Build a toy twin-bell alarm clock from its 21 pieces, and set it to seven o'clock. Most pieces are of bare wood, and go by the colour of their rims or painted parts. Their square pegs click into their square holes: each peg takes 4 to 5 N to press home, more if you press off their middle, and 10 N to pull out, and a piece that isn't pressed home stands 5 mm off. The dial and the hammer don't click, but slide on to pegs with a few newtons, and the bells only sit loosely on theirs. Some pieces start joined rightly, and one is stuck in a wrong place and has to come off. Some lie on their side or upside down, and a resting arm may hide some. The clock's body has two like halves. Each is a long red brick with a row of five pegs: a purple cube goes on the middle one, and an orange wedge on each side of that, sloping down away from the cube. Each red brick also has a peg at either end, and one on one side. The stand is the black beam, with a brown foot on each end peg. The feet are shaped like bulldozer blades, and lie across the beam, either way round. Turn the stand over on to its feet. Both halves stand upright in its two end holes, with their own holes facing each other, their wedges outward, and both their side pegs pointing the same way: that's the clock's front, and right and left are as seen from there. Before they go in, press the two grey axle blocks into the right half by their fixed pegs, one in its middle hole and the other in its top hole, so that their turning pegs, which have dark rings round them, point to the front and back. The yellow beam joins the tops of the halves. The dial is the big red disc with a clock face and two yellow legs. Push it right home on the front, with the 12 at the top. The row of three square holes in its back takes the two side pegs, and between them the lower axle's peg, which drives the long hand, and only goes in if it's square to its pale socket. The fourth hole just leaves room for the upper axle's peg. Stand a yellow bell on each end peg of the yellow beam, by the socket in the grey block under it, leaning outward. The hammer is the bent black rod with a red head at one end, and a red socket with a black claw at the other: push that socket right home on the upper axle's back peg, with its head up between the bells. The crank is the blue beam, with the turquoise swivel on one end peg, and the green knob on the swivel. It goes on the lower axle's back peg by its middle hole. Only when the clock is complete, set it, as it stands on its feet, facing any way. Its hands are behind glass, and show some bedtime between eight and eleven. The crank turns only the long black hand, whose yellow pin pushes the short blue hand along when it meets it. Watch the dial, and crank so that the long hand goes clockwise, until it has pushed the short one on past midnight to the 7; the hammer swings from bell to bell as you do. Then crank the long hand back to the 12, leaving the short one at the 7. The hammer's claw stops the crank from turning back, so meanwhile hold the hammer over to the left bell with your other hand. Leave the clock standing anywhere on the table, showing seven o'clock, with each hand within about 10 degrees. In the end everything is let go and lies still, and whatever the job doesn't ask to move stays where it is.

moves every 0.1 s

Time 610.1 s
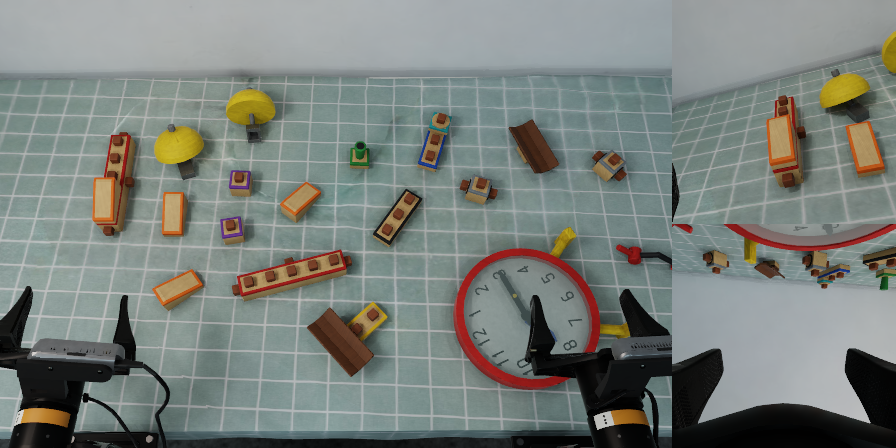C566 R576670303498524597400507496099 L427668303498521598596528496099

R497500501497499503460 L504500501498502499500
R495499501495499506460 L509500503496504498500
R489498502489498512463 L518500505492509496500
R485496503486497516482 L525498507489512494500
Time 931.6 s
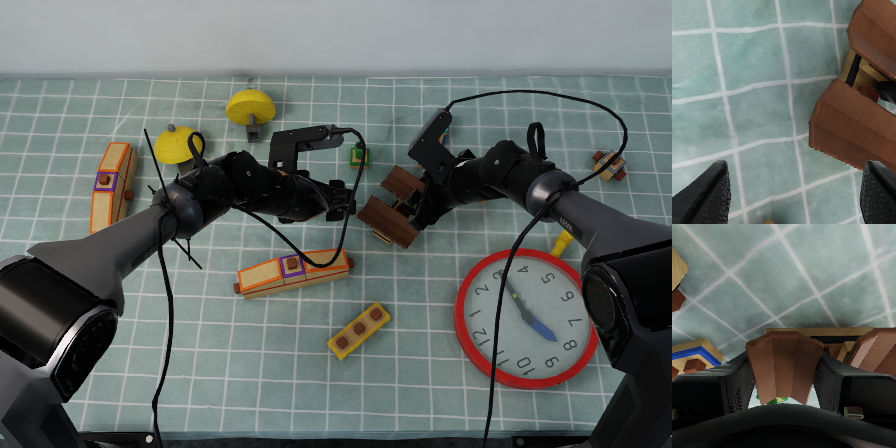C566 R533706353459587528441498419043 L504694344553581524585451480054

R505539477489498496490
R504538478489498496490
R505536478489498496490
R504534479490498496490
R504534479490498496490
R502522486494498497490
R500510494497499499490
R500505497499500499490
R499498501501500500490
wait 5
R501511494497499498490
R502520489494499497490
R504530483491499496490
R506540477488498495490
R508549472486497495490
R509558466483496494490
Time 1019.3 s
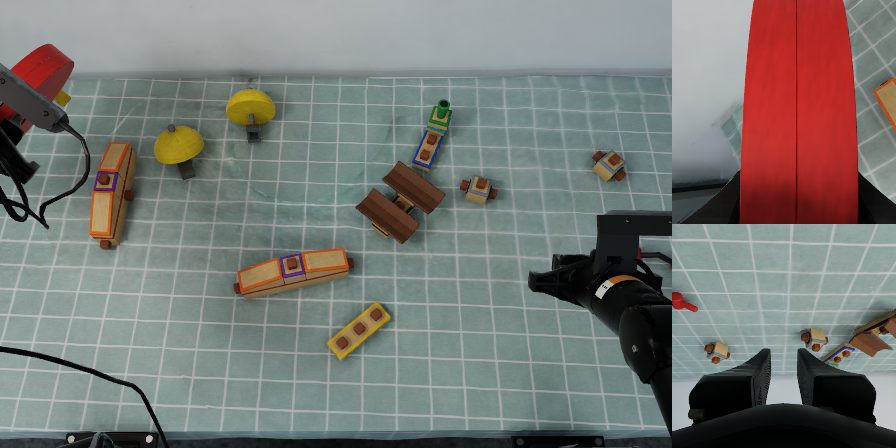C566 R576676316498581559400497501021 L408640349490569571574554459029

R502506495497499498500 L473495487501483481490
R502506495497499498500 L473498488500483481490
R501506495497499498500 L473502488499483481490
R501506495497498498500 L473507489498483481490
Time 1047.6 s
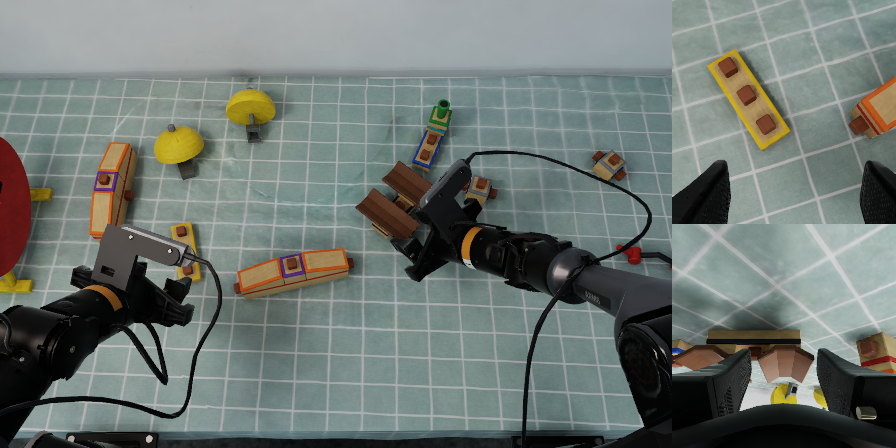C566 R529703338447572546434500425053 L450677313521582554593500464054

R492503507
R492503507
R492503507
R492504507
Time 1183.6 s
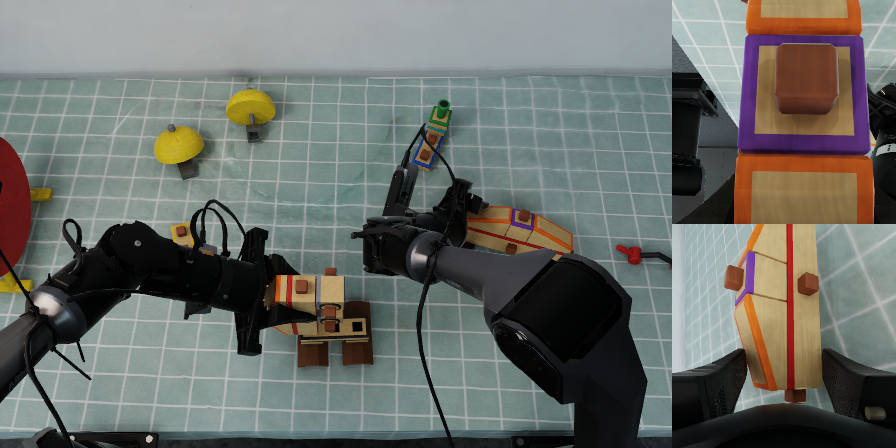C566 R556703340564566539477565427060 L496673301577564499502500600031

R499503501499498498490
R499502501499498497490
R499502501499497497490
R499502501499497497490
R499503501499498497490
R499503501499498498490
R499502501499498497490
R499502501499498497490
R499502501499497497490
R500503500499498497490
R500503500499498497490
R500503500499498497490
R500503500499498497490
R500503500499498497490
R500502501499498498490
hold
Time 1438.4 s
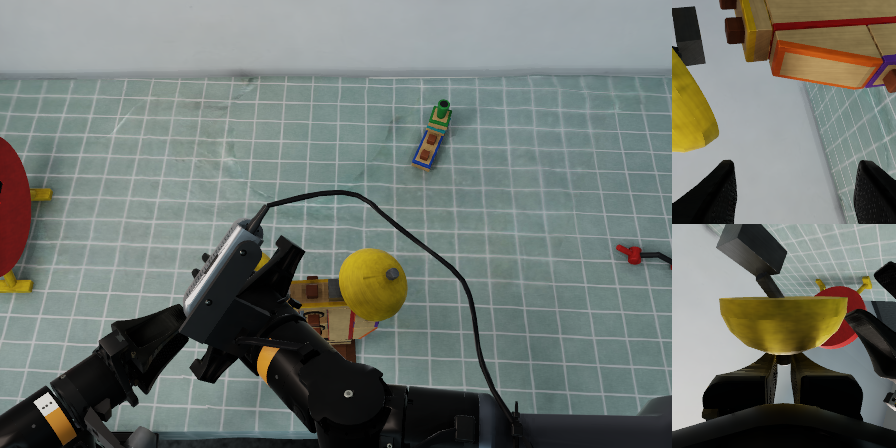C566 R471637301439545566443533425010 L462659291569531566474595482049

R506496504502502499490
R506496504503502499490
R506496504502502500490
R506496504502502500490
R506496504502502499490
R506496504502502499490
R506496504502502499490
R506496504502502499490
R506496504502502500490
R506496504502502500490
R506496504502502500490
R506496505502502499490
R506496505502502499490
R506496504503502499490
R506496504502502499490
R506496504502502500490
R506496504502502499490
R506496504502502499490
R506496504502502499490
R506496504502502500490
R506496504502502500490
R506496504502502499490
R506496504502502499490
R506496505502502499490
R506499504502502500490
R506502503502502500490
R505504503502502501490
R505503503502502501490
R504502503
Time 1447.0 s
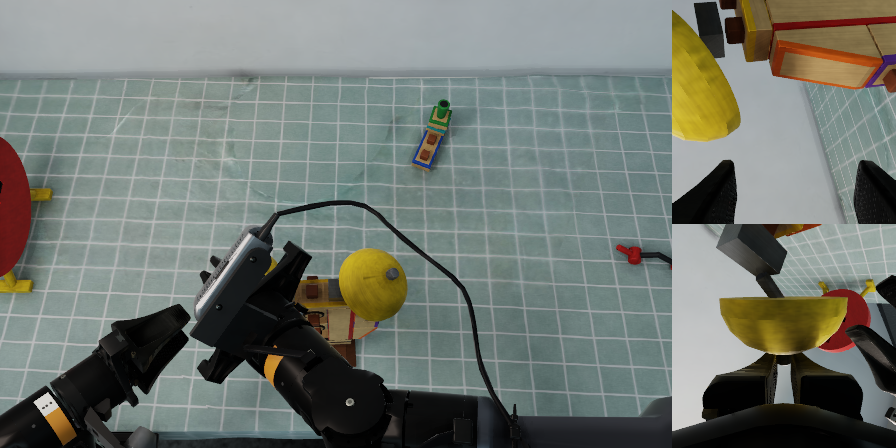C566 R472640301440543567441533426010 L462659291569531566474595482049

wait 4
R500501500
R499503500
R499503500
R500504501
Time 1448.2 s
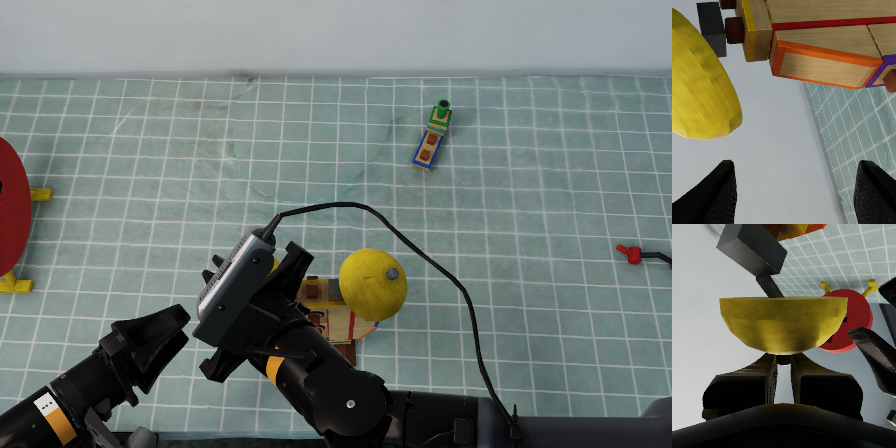C566 R473640301440543568441534427010 L462659291569531566474595482049

R499506500
R498506500
R498506500
R498507499
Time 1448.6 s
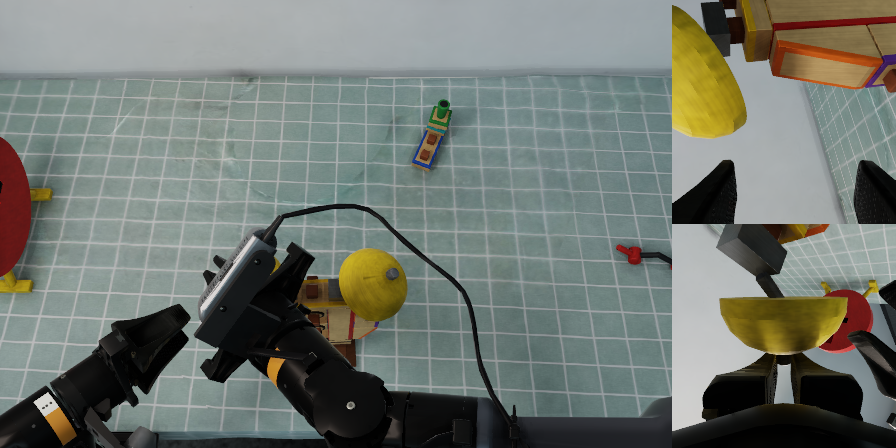C566 R473641302440542568441534427010 L462659291569531566474595482049

R498506499
R499506499
R499506500
R499506500
R499506500
R499506499
R499506499
R499505500
R499505500
R499505500
R499505500
R499505500
R499505499
R499505499
R499505500
R499505500
R499504500
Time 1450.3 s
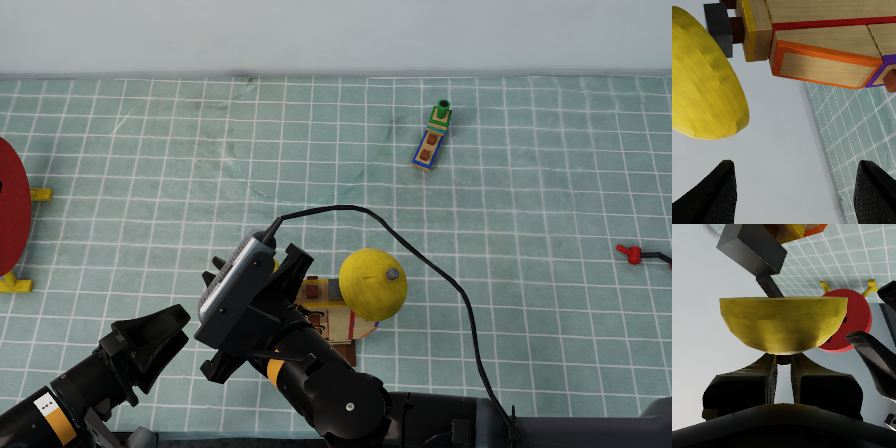C566 R473641301440542568441534427010 L462659291569531566474595482049

R500504500
R500504500
R499504500
R499504500
R499504500
R500504500
R500504500
R500504500
R500505500
R500507500
R500508500
R500509500
R500506500
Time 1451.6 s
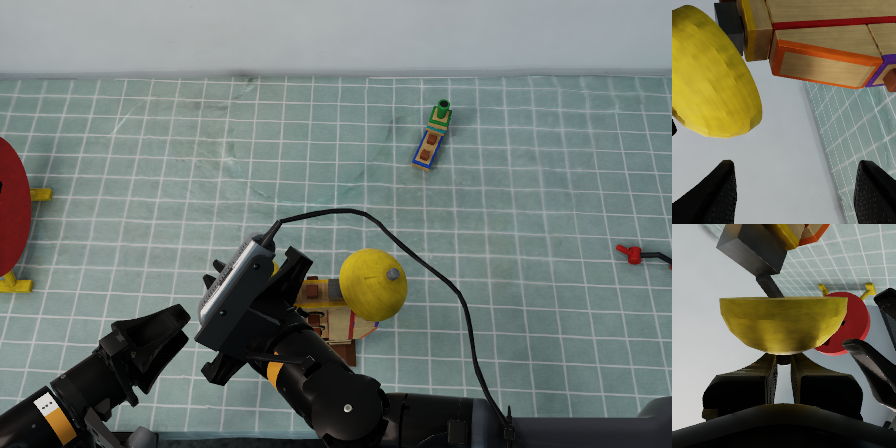C566 R472643301440543567441534426010 L462659291569531566474595482049

R500505500
R500504501
R500503501
R500503500
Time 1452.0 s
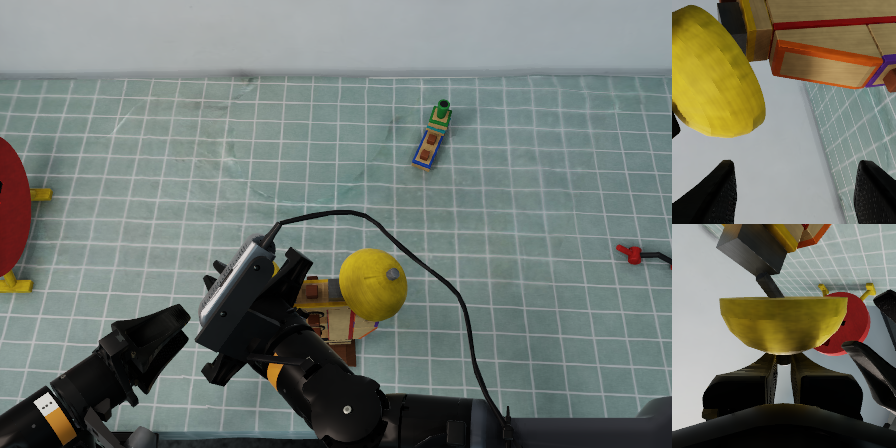C566 R472643301440542568441534426010 L462659291569531566474595482049

R500503500
R500503500
R500503500
R500503500
R500503500
R500503500
R500503500
R500502500
R500502500
R500502500
R500502500
R500502501
R500502500
R500502500
R500502500
R500502500
R500502500
R500502500
R500502500
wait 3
R500501500500501500524 L498502502497497499500
R500501500500501500524 L495503504494494499500
R500494498500500500517 L491505506489488496500
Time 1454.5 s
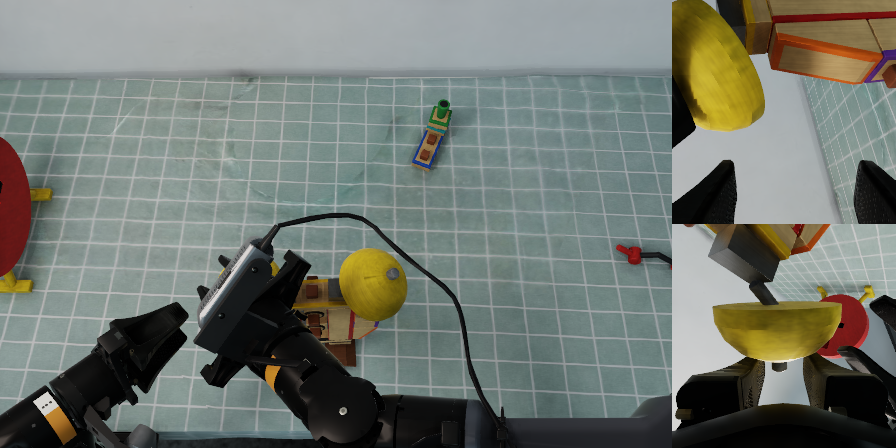C566 R472645301440543567441533426031 L461659292566532568476595479049

R500483495 L488507508485484495500
R509474491500501500500 L485508510480479490500
R517465488500503500500 L484507510478475487500
R537465505499508498500 L480508510476472485500
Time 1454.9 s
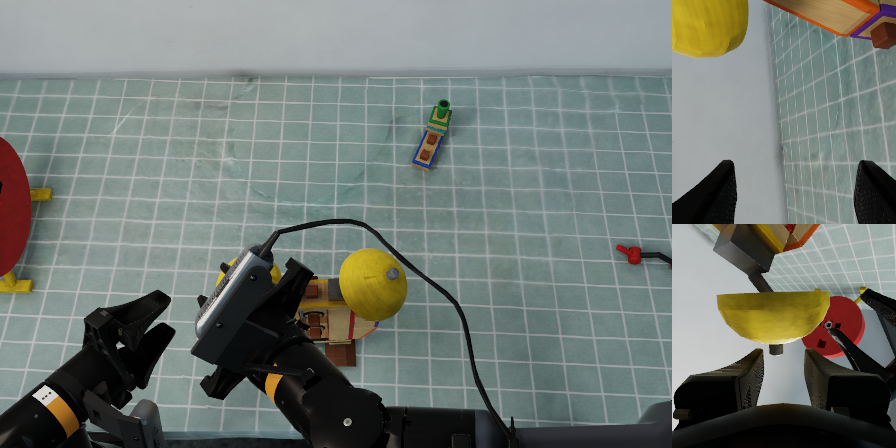C566 R474641297442546567441533426032 L455663296551542575492589455049

R552468524497513497500 L479509509476470484500
R564476535494516495500 L480510507477470483500
R568481538492516494500 L480510506478469483500
R571490532490514493500 L481509505479469481500
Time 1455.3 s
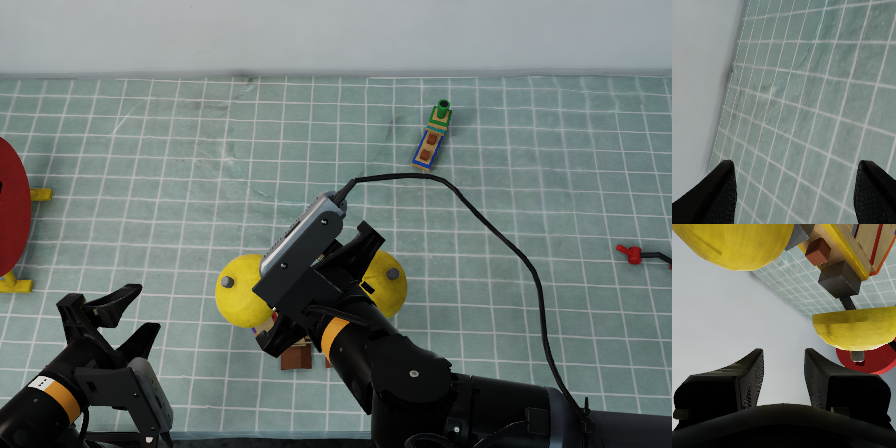C566 R494637307458555572431532435032 L448666299532554577525574438049

R571496527488512493500 L482508503480468481500
R570506520487510494500 L483508502481468480500
R569516515486509495500 L483508502482468480500
R566526509485508497500 L484507501484467479500
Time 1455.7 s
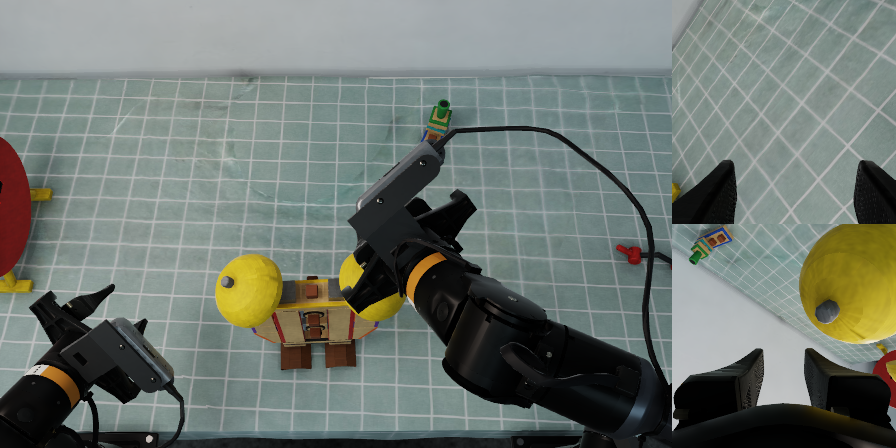C566 R517641315472569566424527440032 L440670301516566574561552441049

R563532505485507499500 L486506501485467479500
R557537500487507502500 L487506500486467478500
R551539498489507505500 L487506500487467478500
R546541497492509508500 L488505500488467478500
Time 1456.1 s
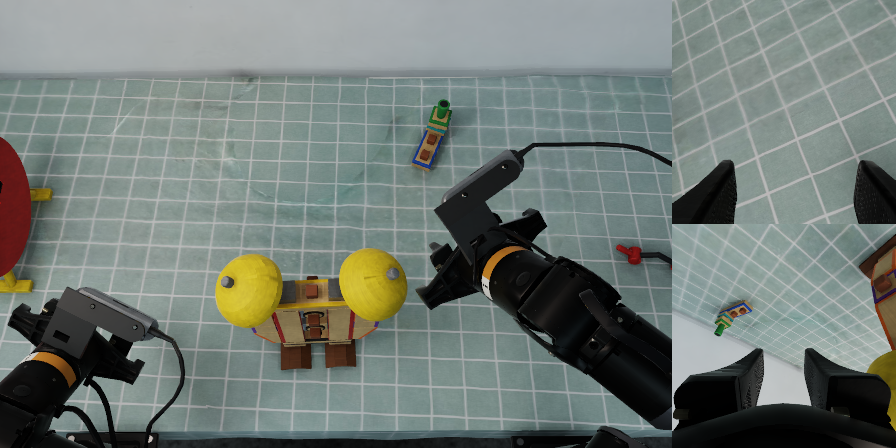C566 R538657315480581555417515446032 L434673301504575567589527464049

R543542496494511509500 L490504500489467478500
R537537496496511510500 L491503500490467478500
R532532496498511509500 L491503501490466478500
R523522497501509508500 L491503502491466477500
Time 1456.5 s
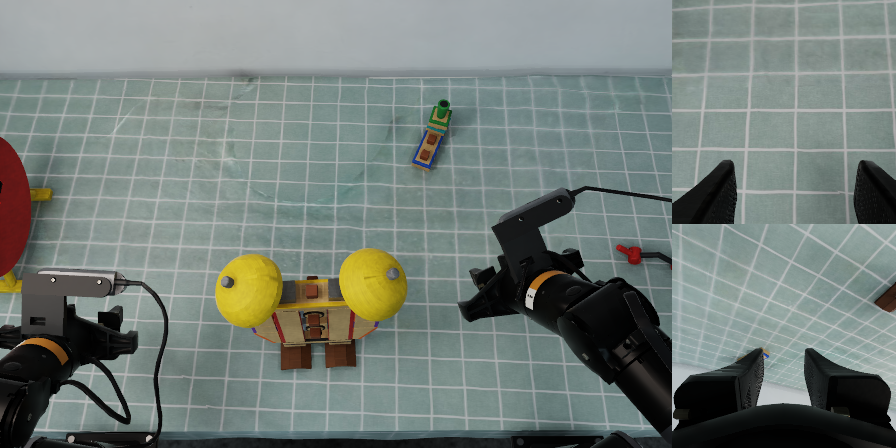C566 R551673311481585549409503459032 L430675300498582557600503499049

R518516498503508507500 L492502502493466477500
R513508501504506505500 L493501503494466477500
R509502502504504504500 L493500503494466477500
R504496503504501502500 L492500504495466478500
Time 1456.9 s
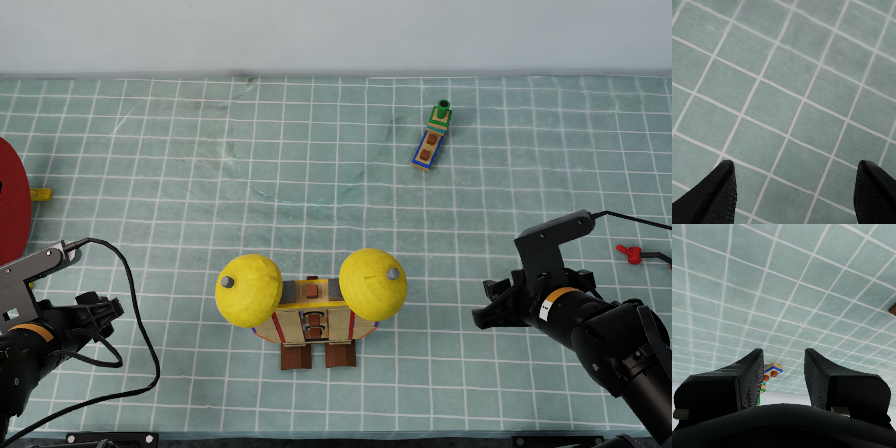C566 R556679310481585550406499466032 L426676301497587550590481538049

R501493504505499501500 L492499505496466478500
R499491505505499501500 L492499506497466477500
R499491505505499501500 L491498507497465477500
R499491504504499501500 L491497508498466477500
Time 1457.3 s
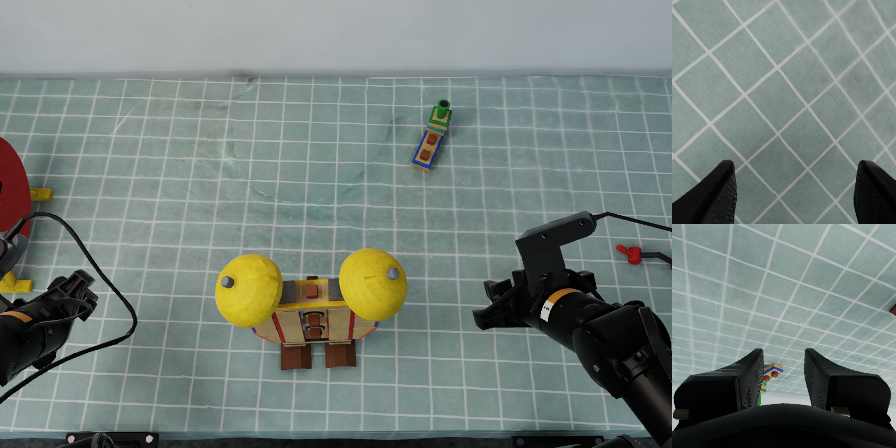C566 R556680310481584550406499466032 L422677301500590545561465571049

R499491504504499501500 L490496509499466477500
R499491504504499501500 L489496509500466477500
R499491504504499501500 L488495510500466477500
R499491504504499501500 L486495510501466477500
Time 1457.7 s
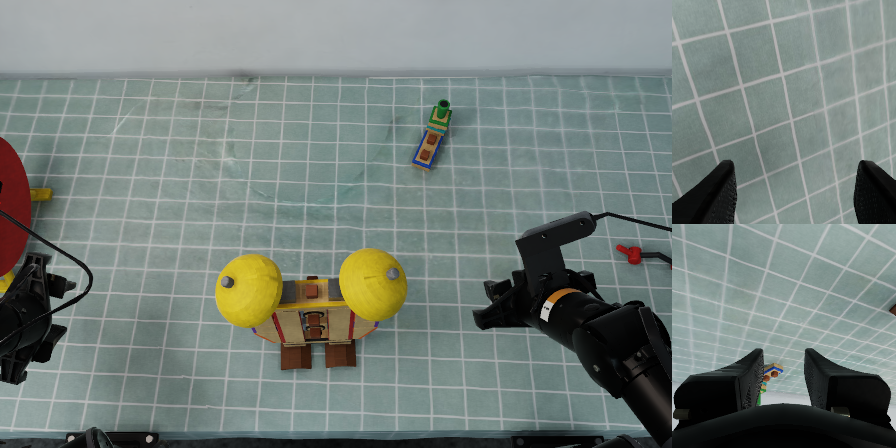C566 R556680310481584550406498466032 L417677303504590544519456588049

R500491504504499501500 L485494510501466478500
R500491504504499501500 L483493511502466478500
R500491504505499501500 L482492511503466477500
R499491504505499500500 L479492510504466477500
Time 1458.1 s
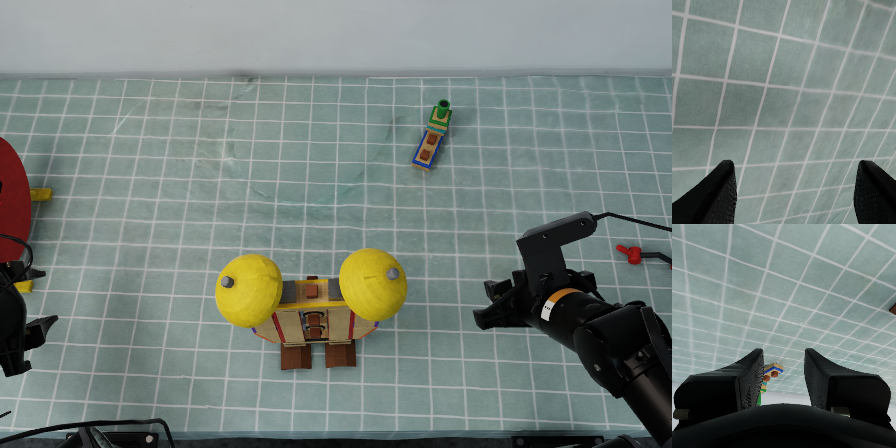C566 R556680310481584550406498467032 L411676305507588547472457586049

R499491504504499500500 L478492510505466477500
R499491504504499501500 L476491510506466477500
R499491504504499501500 L474490510506466477500
R499491504504499500500 L471489508507466478500
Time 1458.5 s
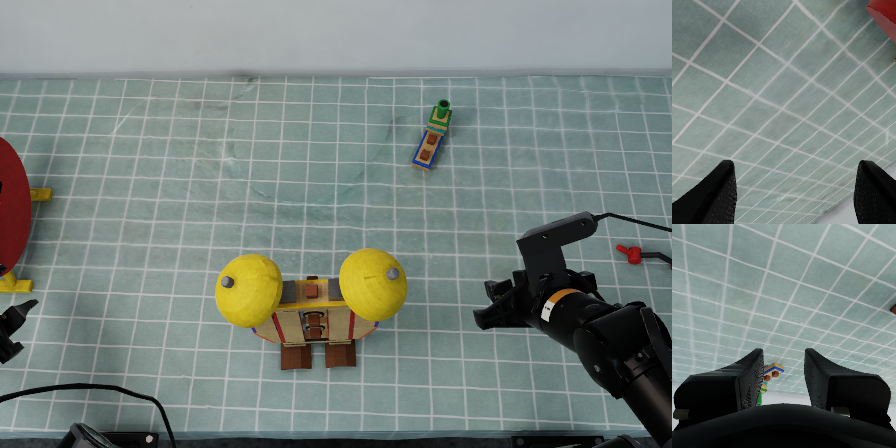C566 R556680310481584550406498467032 L403674307508584554432465564049

R499491504504499500500 L469489507508466478500
R499491504504499501500 L468490505509467478500
R499491504504499501500 L466490504510467478500
R499491504504498501500 L468490504510470480500
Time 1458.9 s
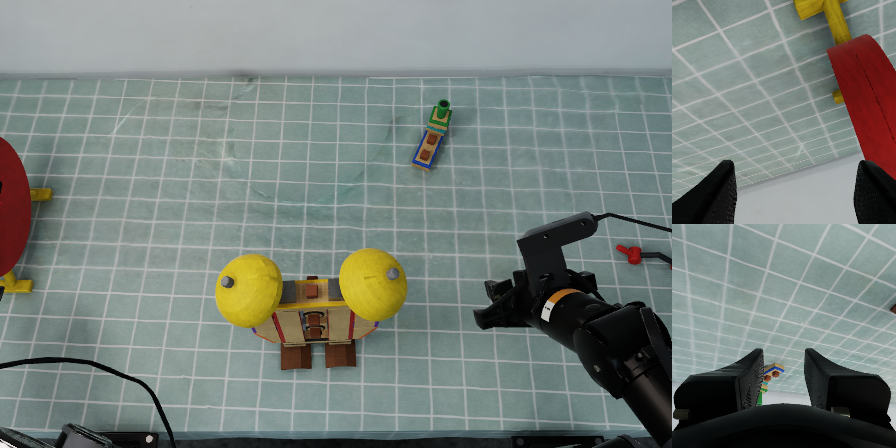C566 R556680310481584550406498467032 L392673307505578562407481530049

R499491504504498500500 L470491503510474482500
R499491504504498500500 L475493503509479486500
R499491504504499501500 L478494503508483489500
R499491504504499500500 L485497506506488492500
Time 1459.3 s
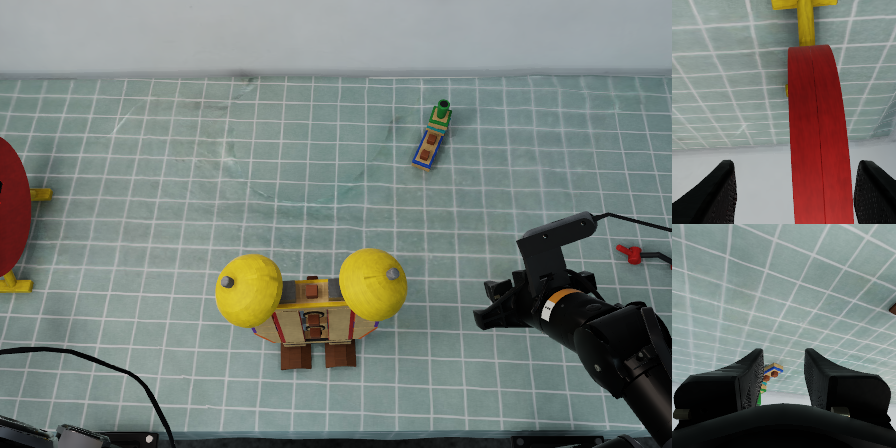C566 R556680310480584550406498467032 L385672308501573568400496507049

R499491504504499500500 L488500508504492495500
R499491504504499501500 L491500507503495498500
R500491505504499501500 L494499505503497499500
R499491504504499500500 L496498504
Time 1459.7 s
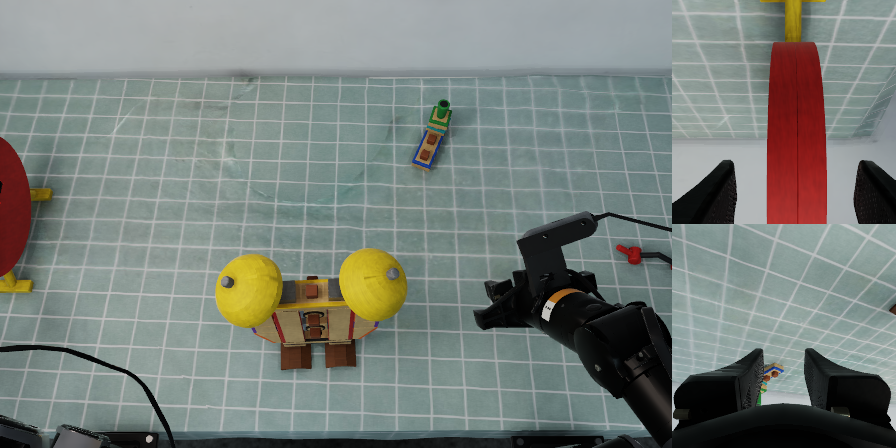C566 R556680310480584550406498467032 L383673309499572570400498501049

R499491504504499500500 L498498503
R499491504504499501500 L499499503
R499491504504499501500 L499499503
R499491504504499500500 L499498503
R499491504504499500500 L499499503
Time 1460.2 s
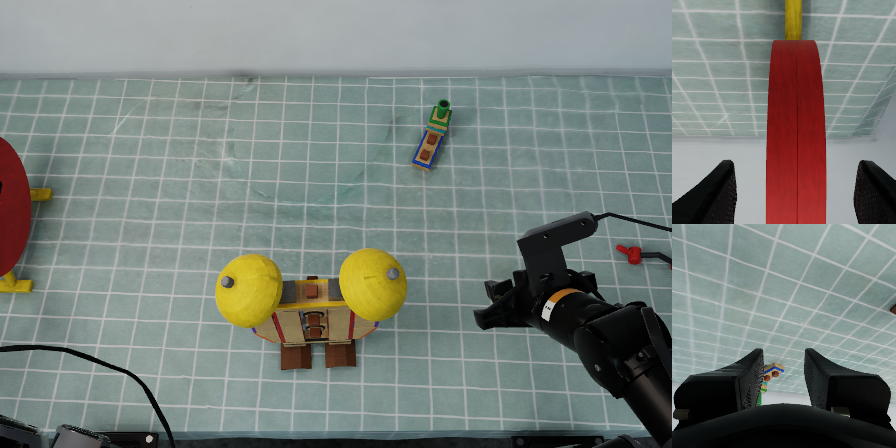C566 R556680310481584550406498467032 L383673309499571570400498500049

R498491504504499501500 L499499503
R499491504504499501500 L499499503
R499491504504499500500 L499498503
R498491504504499501500 L499498503
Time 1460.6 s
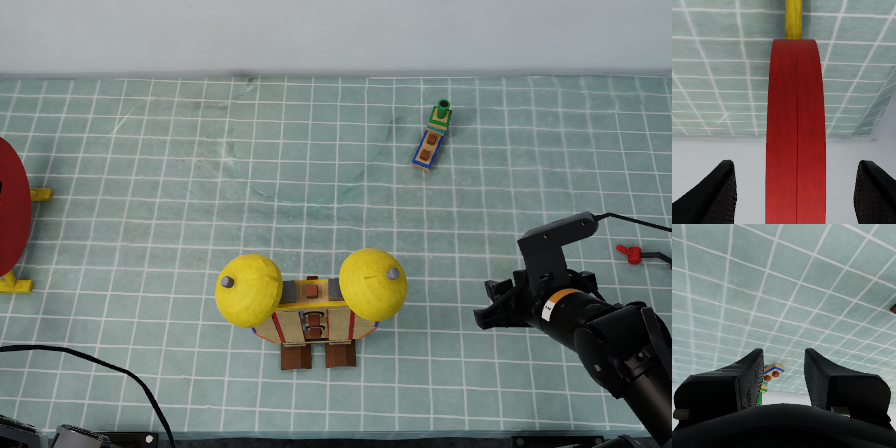C566 R556680310481584550406498467032 L383673309499571570400499500049

R498491504504499501500 L499499502
R499491504504499500500 L500499502
R499491504504499501500 L500499502
R499491504504499501500 L500499502
R499491504504499500500 L500499502
R499491504504498500500 L500499502
R499491504504499501500 L499499502
R499491504504499501500 L499499502
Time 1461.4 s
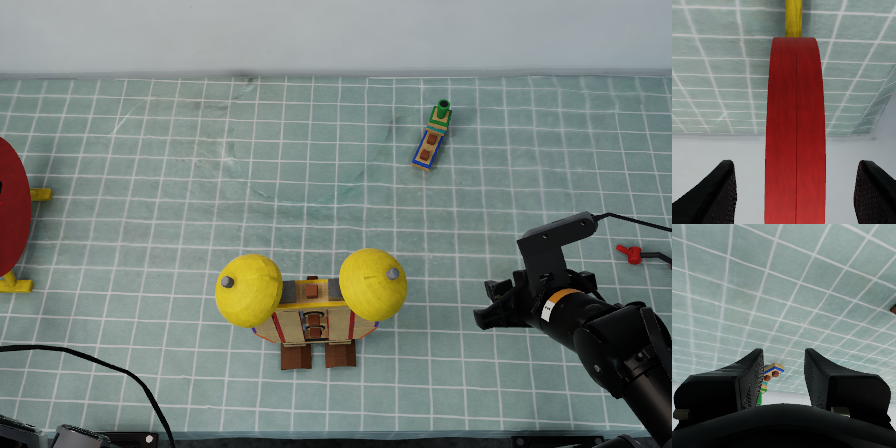C566 R556680310481584550406498467032 L383672309499571571400499500049

R499491504504499500500
R499491504504499500500
R498491504504499501500
R499491504504499501500
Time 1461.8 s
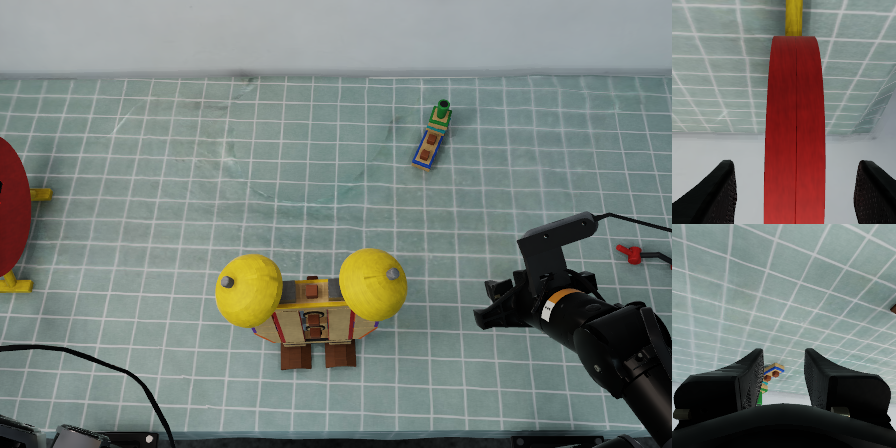C566 R556680310481584550406498467032 L382673309499571571400499500049

R499491504504499500500
R499491504504498501500
R499491504504499501500 L500501502
R498491504504498500500 L501503504
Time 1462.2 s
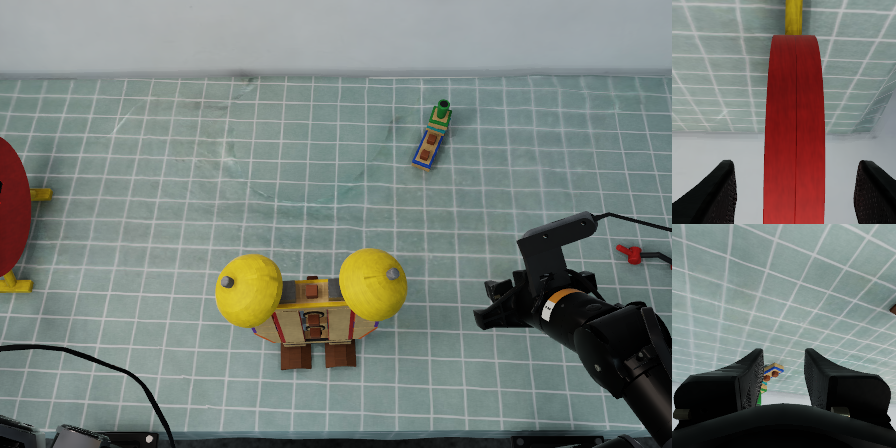C566 R556680310481584550406498467032 L382673310500570571400499500049

R499491504504499501500 L500505505
R499491504504499501500 L501507506
R499491504504499500500 L502509506
R499491504504499500500 L502508504
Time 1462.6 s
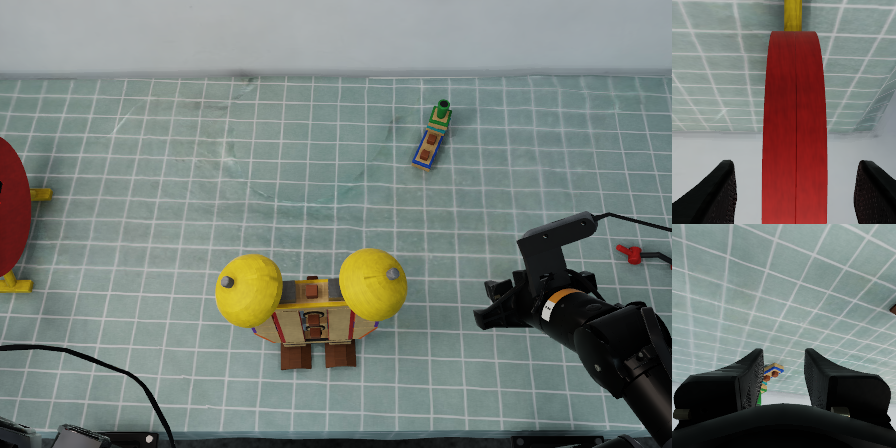C566 R556680310481584550406498467032 L382674312499570571400499500049

R498491504504499501500 L502508504
R499491504504499501500 L502508505
R499491504504499500500 L502509506
R499491504504499500500 L501509506
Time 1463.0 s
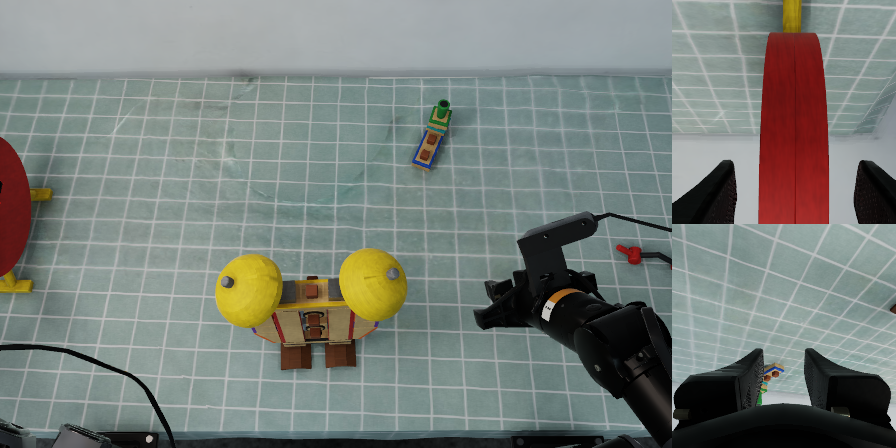C566 R556680310481584550406498467032 L382675314499570571400499500049

R499491504504499501500 L501508503
R499491504504499501500 L502508503
R499491504504499500500 L502508504
R499491504504498500500 L502509505
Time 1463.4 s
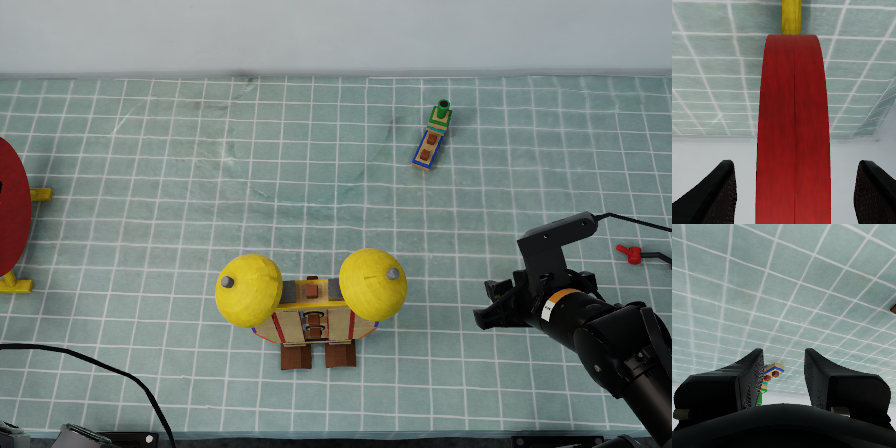C566 R556680310481584550406498467032 L382677315499570571400499500049

R498491504504499501500 L502508504
R499491504504499501500 L502507503
R498491504504499501500 L502506501
R498491504504498501500 L502504500
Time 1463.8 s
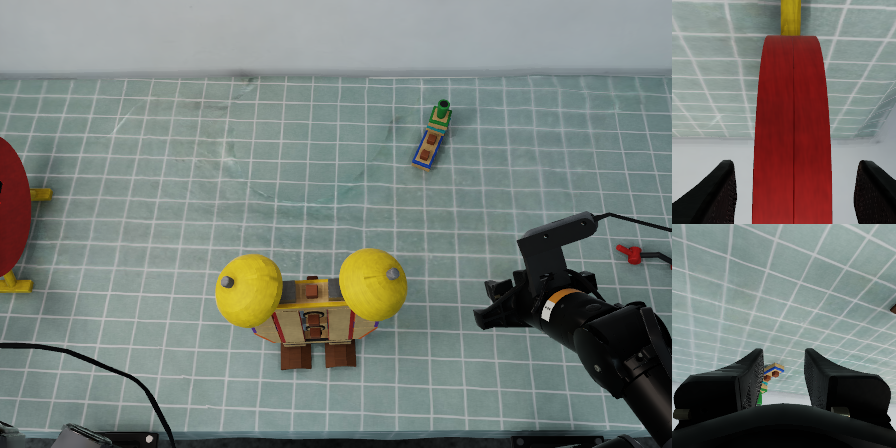C566 R556680310481584550406498467032 L382678316499570572400498500049

R499491504504498500500 L502504500
R499491504504499500500 L503504500
R499491504504499501500 L502504499
R499491504504499501500 L502503499
R499491504504499501500 L502503499
R499491504504499500500 L502503499
R499491504504499500500 L502503499
R499491504504499501500 L502503499
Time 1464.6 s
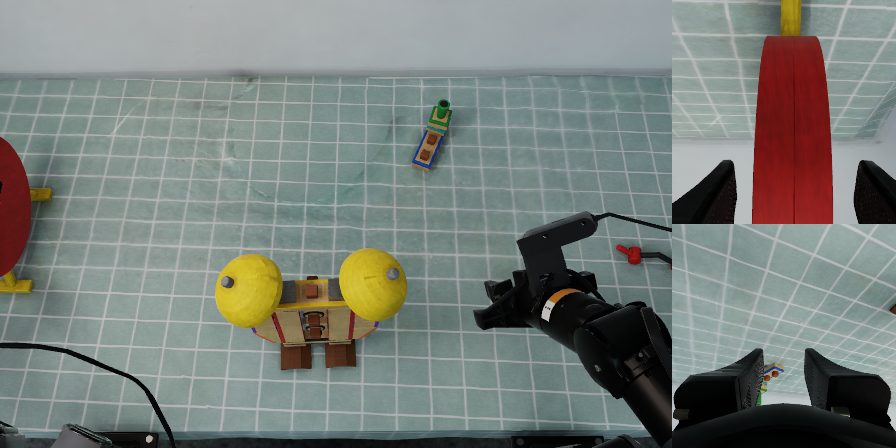C566 R556680310481584550406498467032 L382678316499570571400498500049

R499491504504499501500 L502503499
R499491504504499501500 L502503499
R499491504504499500500
R499491504504499500500
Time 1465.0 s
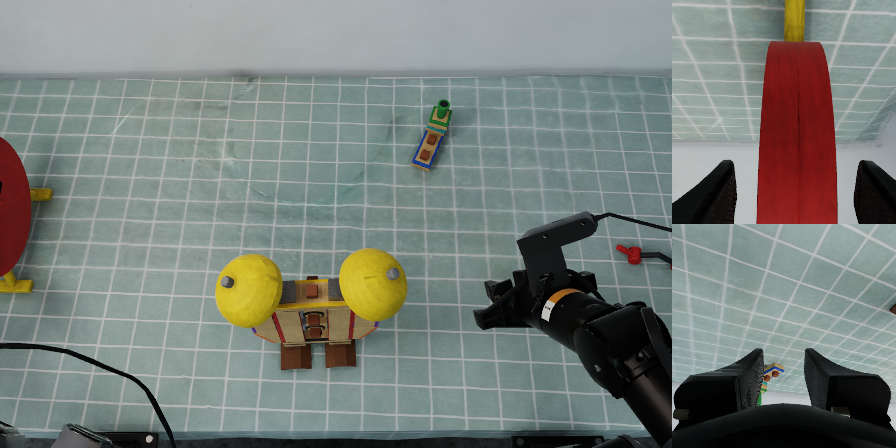C566 R556680310481584550406498467032 L382679316499570571400499500049

R498491504504499501500
R499491504504499501500
R499491504504499500500
R499491504504499500500
R499491504504499501500
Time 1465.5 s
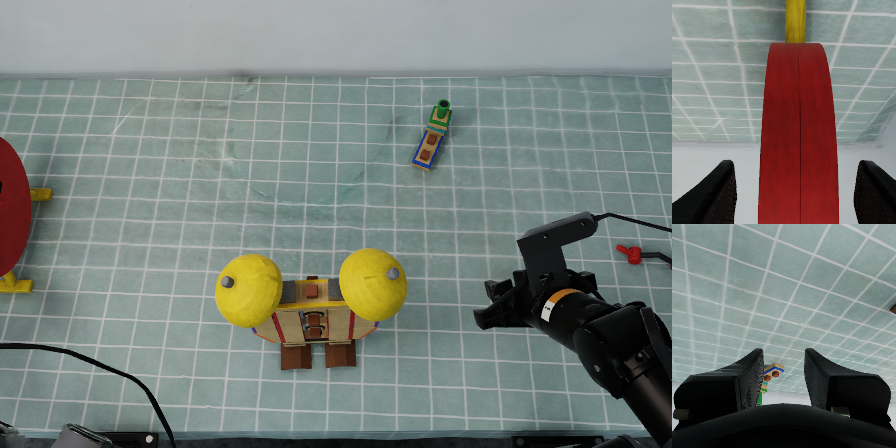C566 R556680310481584550406498467032 L383679316499570571400499500049

R499491504504499501500
R499491504504498501500
R499491504504498500500
R499491504504499500500
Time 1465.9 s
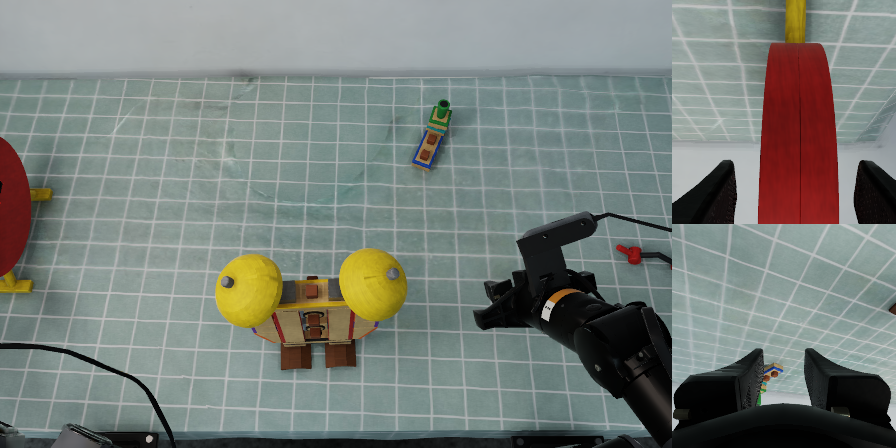C566 R556680310480584550406498467032 L383679316499570571400499500049

R499491504504499501500
R499491504504499501500
R499491504504499500500 L500499500500500501460
R499491504504499500500 L500499500500500501460
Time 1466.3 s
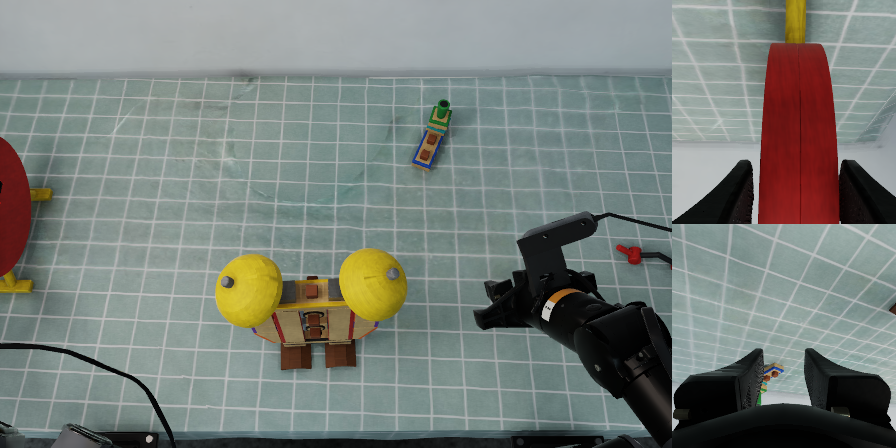C566 R556680310481584550406498467032 L383679316499570571400499500033

R499491504504499501500 L500499500500500500465
R499491504504499500500 L500499500500500500470
R499491504504499500500 L500499500500500500470
R499491504504499501500 L500499500500500500470
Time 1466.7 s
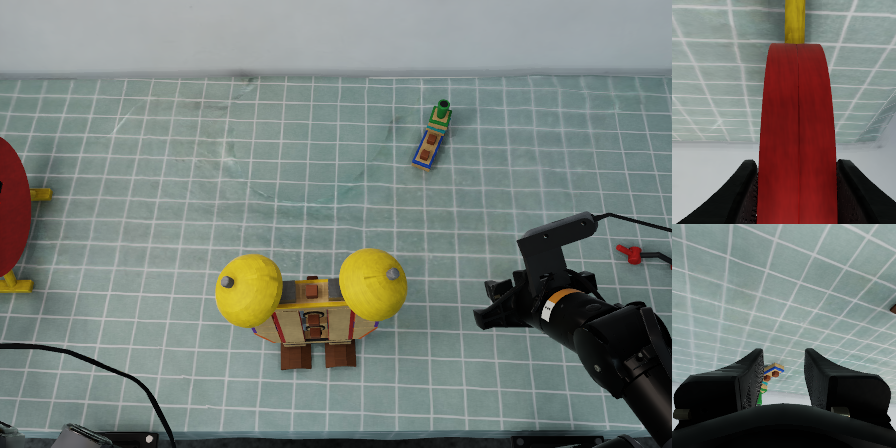C566 R556680310481584550406498467032 L383679316499570571400499500031

R499491504504499500500
R499491504504499500500
R499491504504499501500
R499491504504499501500
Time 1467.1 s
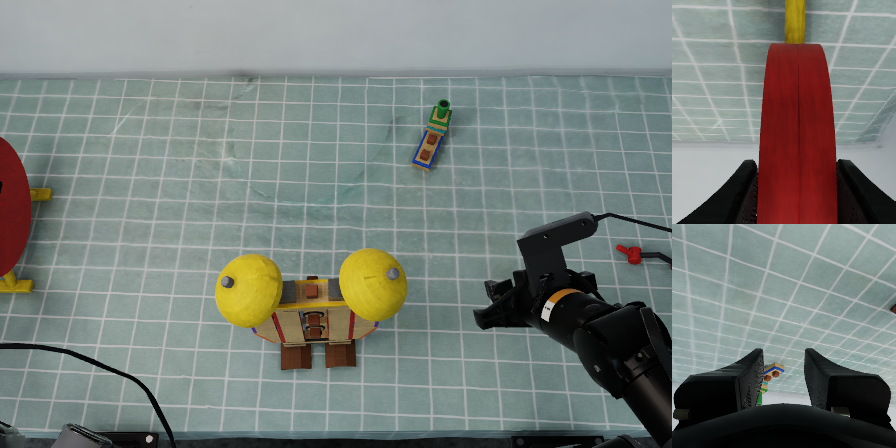C566 R556680310481584550406498467032 L383679316499570571400499500031

R499491504504498501500
R499491504504498500500
R499491504504498500500
R499491504504499501500
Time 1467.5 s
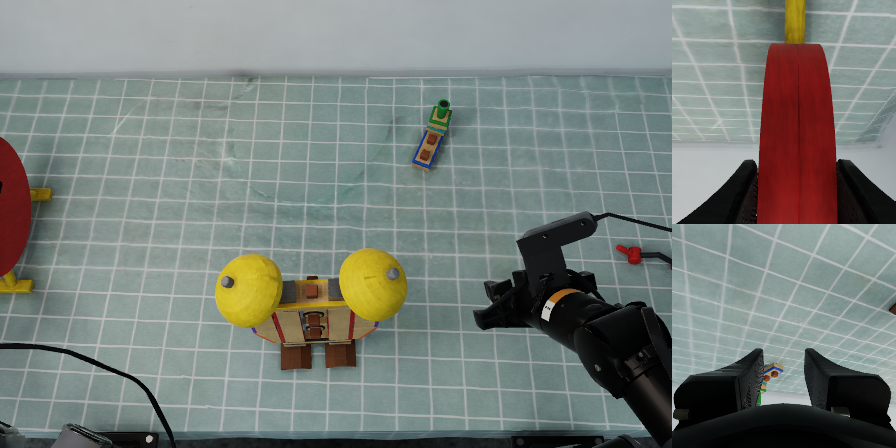C566 R556680310480584550406498467032 L383679316499570571400499500031

R499491504504499500500
R499491504504499500500
R499491504504499501500
R499491504504499501500
R499491504504499500500
R499491504504499500500
